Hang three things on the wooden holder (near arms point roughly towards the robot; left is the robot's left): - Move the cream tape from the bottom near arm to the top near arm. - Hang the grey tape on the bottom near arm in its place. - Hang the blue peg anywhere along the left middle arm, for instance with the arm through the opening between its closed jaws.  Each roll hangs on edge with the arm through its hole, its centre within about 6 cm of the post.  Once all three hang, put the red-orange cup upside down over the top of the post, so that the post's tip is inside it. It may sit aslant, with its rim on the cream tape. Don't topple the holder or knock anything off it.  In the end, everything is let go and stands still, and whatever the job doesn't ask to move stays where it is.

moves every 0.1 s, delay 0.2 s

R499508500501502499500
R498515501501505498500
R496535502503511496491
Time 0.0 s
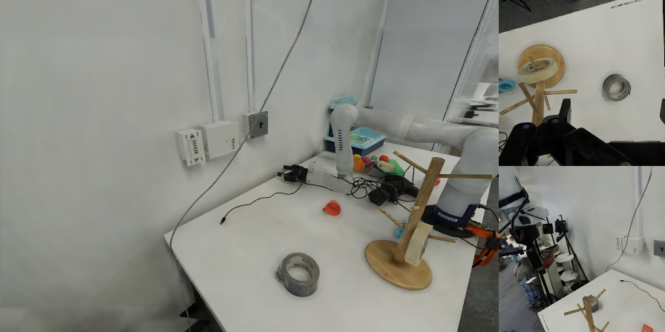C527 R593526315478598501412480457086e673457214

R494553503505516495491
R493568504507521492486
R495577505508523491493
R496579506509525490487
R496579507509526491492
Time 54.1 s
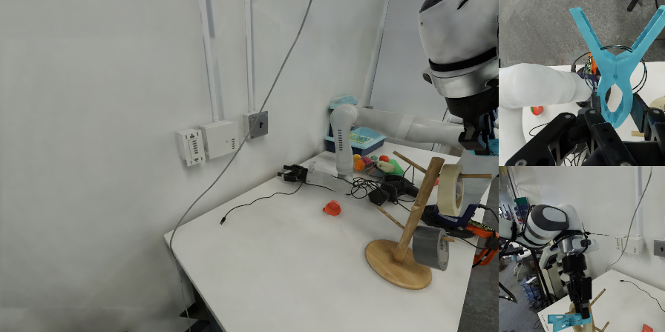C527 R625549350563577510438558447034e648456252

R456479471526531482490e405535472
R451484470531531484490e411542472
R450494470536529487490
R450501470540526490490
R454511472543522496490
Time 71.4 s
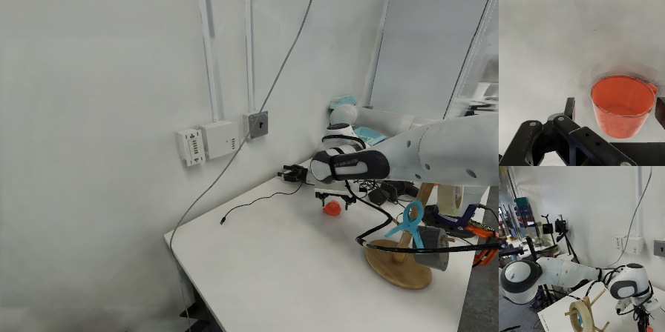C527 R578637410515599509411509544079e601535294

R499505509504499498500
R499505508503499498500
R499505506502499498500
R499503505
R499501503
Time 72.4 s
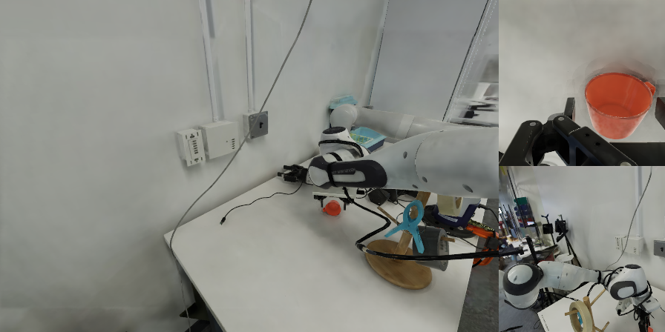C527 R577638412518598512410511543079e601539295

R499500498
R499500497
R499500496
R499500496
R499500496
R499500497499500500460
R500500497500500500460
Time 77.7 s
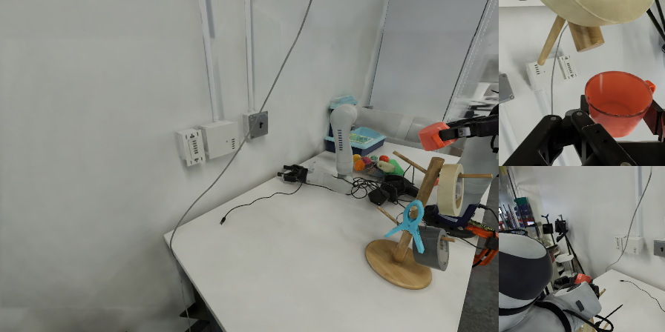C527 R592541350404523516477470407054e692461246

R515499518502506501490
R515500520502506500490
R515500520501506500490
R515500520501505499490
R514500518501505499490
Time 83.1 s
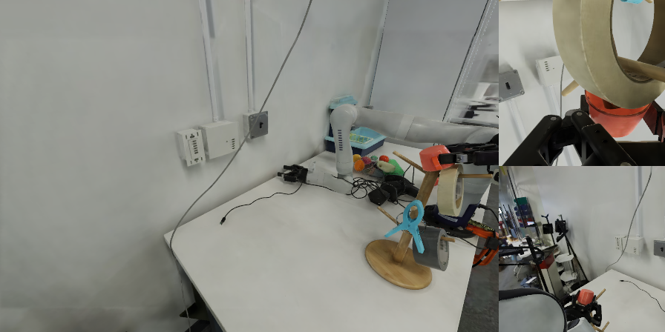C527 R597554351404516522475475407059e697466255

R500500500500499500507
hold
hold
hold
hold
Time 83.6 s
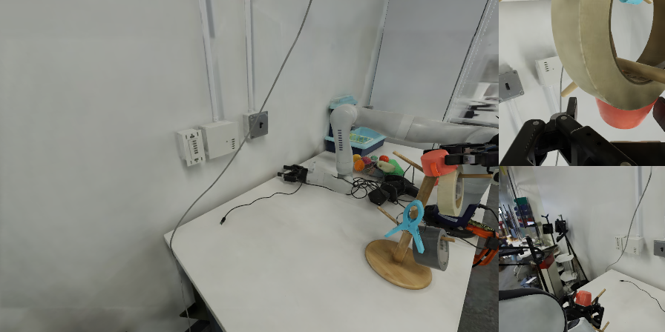C527 R597554351404516522475474407076e697466255

hold
hold
hold
R506498498
R512497497
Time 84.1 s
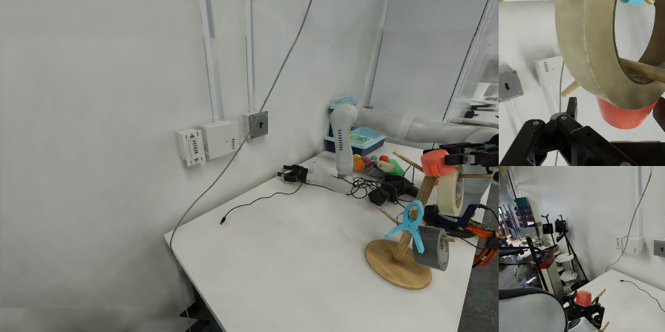C527 R597554351404516521475475406076e697466255

R528494494
R542491491
R548490489
R547491486
R537493485e509500466
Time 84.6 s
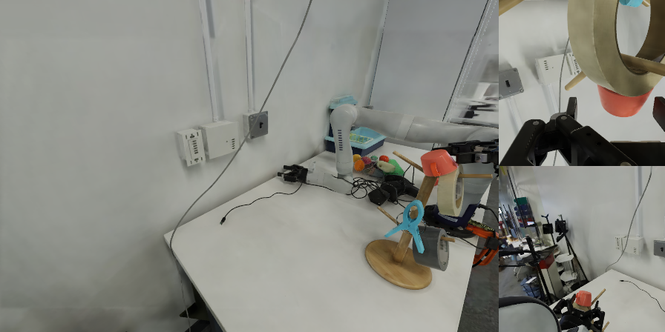C527 R605553351403516521476476406076e698466251

R527494486e508502472
R516495488
R509495490
R503496491
R500497492
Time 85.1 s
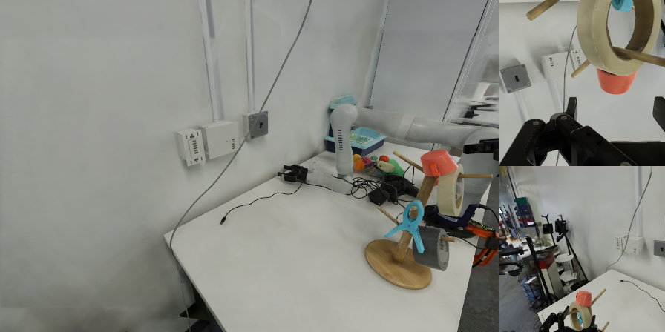C527 R618551348404516522475476406076e701466242

R499498493
R498498494
R499498494
R499498495
R500499496
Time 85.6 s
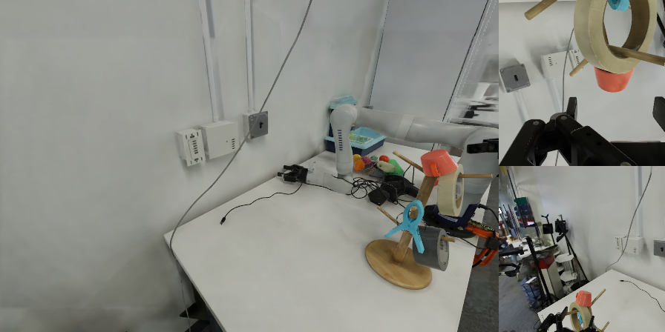C527 R619551347403515521476476406076e702466241

hold
hold
hold
hold
hold
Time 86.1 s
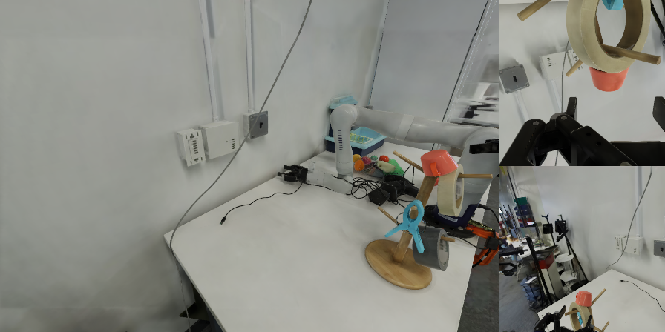C527 R619550346404516521475475406076e702466239

hold
hold
hold
hold
hold
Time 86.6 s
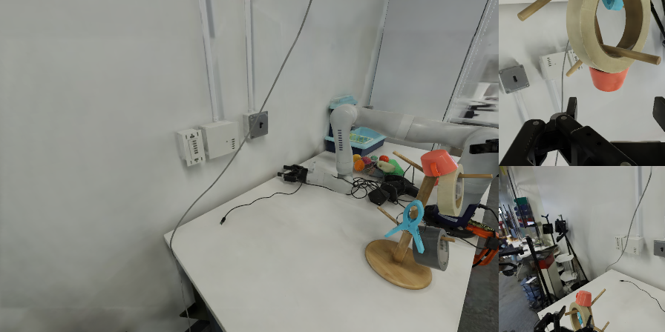C527 R619550346404516521475475406076e702466239

hold
hold
hold
hold
hold
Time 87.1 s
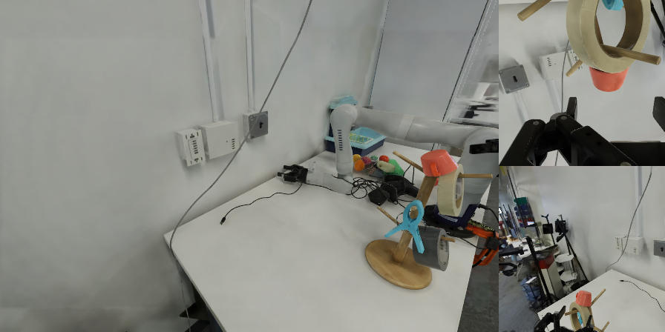C527 R619550346404516521475475406076e702466239

done
